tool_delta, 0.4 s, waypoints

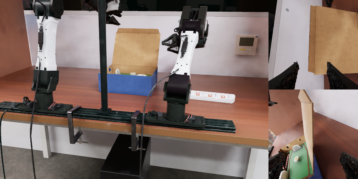R 175 159 1248, -90 17 41, 44 45 78, 88. L -82 26 1264, 70 51 50, -15 79 -59, 45. Camera 367, 0 31 95, 100 -1 0

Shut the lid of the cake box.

R497500529500500500442 L500500500500500500501
